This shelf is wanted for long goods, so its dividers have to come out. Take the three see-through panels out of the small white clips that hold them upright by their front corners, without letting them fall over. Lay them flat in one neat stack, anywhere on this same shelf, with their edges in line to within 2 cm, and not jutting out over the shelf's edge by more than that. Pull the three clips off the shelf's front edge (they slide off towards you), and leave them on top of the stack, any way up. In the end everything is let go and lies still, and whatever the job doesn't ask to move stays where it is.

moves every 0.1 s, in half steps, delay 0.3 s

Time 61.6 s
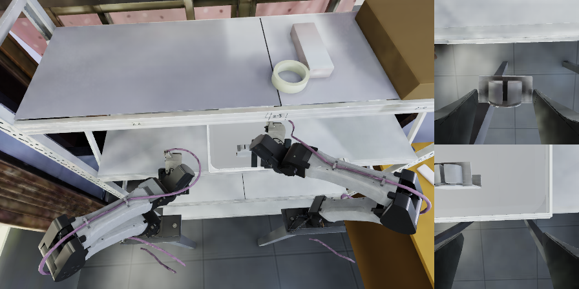C563 R541693337498577564600504499086 L451713318495581559600504502060

R550530490487484500500 L553428514506494489490
R557530494487486500500 L557422516505494491490
R573532495487486500500 L568412520506496489490
R548526491488484501500 L553428519507496490490
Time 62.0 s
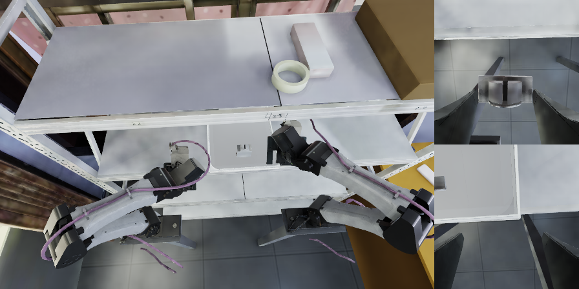C563 R553695339497581559600504499086 L458703318495583556600504503060

R546526490491482500500 L554438526509496491490
R554528492491484500500 L558442532512494495490
R571528494494486499500 L569436541514496496490
R542524493496482500500 L550448530512496495490
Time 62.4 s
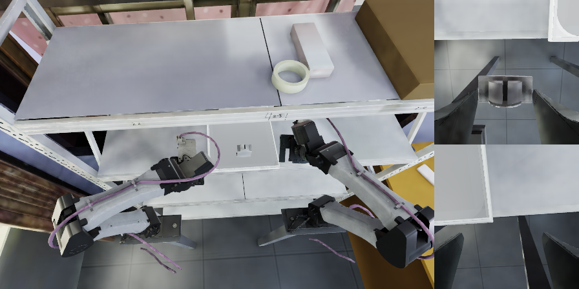C563 R564697341499582557600503497086 L466695320496583556600502504060

R540524492496480500500 L548460541516496495490
R548524494496482500500 L554468553520496497490
R564526495498484499500 L568470565523496499490
R535522494500482500500 L547470547519498499490
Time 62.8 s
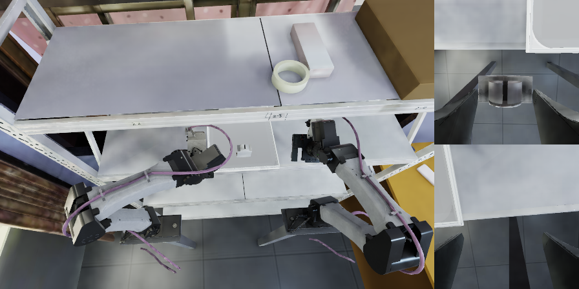C563 R577698342500583556600502497086 L474689325495580560600502506060

R534522491500480500500 L546472551522498500490
R547522493502482501500 L553472562530498500490
R564522495504486502500 L563476574533500502490
R534524495501482503500 L538478552524500506490
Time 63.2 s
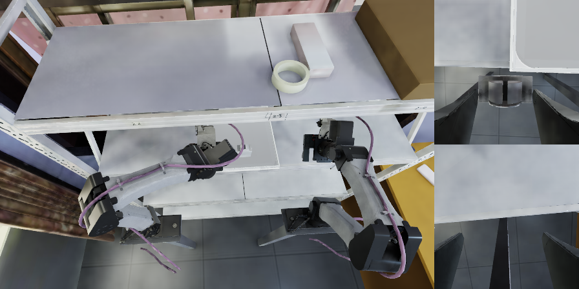C563 R588699342503583556600499497086 L482689333493575565600502508060

R531526493502480505500 L531490548516502504490
R539528494506480505500 L536498553514504498490
R557528494508484506500 L542512558510508498490
R528526494505480507500 L522510543505506503490
